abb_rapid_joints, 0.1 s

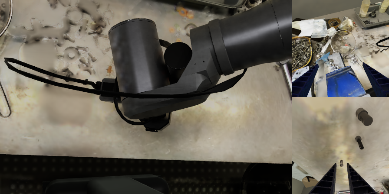R joints -113 -12 103 -94 73 -78 111, 224 -30 18, -6 -34 -94, 98 -18 0, 26. L joints 65 49 69 -130 125 52 137, 242 422 228, 76 -30 -58, -38 -93 -2, 103. Camera 156 199 716, 11 -26 -96, -3 -97 26
T_ROB_R: MoveAbsJ [-113.0,-12.4,102.9,-94.1,73.3,-78.1,110.5], vmax, fine, tool0;
T_ROB_R: g_MoveTo 25.6;
T_ROB_L: MoveAbsJ [65.5,49.1,69.1,-129.7,125.0,52.2,137.4], vmax, fine, tool0;
T_ROB_L: g_MoveTo 103.4;

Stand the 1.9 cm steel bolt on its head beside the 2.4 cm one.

T_ROB_R: MoveAbsJ [-112.5,-12.0,103.2,-93.5,73.5,-77.8,110.4], vmax, fine, tool0;
T_ROB_R: g_MoveTo 26.4;
